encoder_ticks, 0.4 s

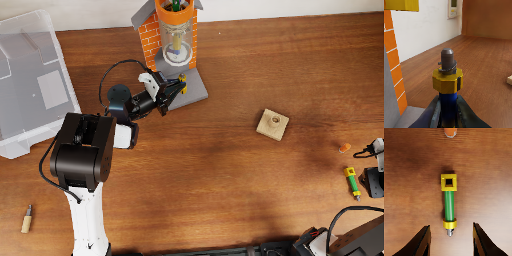R joints -58 78 50 -54 -13 -61, 165 -438 91, 26 1 -97, 6 -100 1, 35. L joints -12 130 59 71 52 0, 467 24 110, 45 -89 -1, -89 -45 3, 12. Camera 23 29 893, 37 -3 -93, -8 -100 0
1383,2941,2621,1433,1900,1355,35,1917,3525,2714,2859,2644,2048,12

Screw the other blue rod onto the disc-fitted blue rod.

1383,2941,2621,1433,1900,1355,36,1936,3537,2776,2814,2674,2061,0
